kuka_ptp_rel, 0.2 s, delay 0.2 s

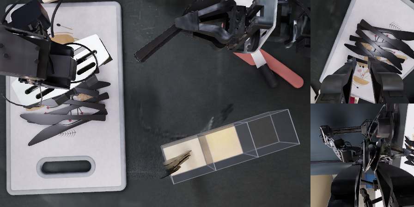R joints -1 -8 61 7 -52 87, 30 -49 222, 13 99 0, -1 0 -100, 14. L joints -6 5 28 1 55 -125, -39 118 71, 0 -4 -100, -51 86 -3, 20. Camera -116 -2 709, 7 -2 -100, 0 -100 2

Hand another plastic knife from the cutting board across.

R: GRIP(0.0)
L: PTP_REL {A1 -0.11, A2 0.71, A3 0.37, A4 -0.06, A5 -0.91, A6 -8.21}
L: GRIP(20.3)
